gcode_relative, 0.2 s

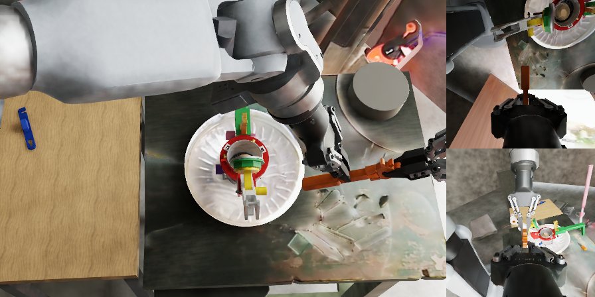R 413 -149 264, -8 84 -53, 98 -5 -21, 12. L 412 -92 237, -15 -51 -85, 99 -5 -14, 12. Camera 92 60 959, 43 4 -90, 8 -100 0

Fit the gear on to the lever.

T1 G91 G1 X0.0 Y0.0 Z0.0 A0.0 B0.0 C0.0 S0.0
T2 G91 G1 X1.3 Y0.8 Z0.1 A0.1 B-0.2 C0.1 S0.0
